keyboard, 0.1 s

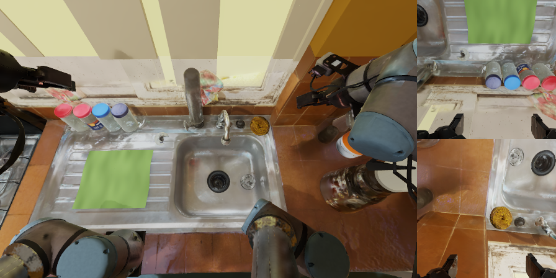R 316 448 343, -5 90 42, -99 0 -11, 88. L -365 336 304, 0 87 48, -100 0 -1, 87. Camera 770, 0 90 44, 100 0 0

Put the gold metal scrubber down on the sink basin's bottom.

R> a7 f23 w7 k1 q1
